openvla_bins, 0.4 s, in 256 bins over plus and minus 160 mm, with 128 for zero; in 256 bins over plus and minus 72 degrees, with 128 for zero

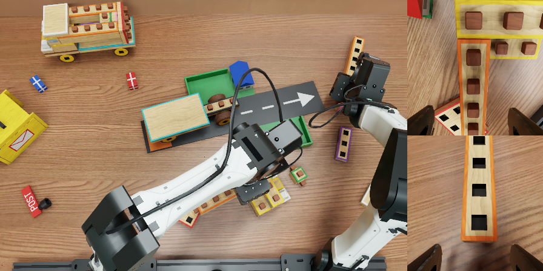R 405 -142 948, 23 -38 89, 94 31 -10, 56. L 85 106 778, 1 34 94, 45 84 -31, 60. Camera 899, 0 -34 -94

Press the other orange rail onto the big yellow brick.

131 124 139 128 128 128 150 128 128 128 128 128 128 166
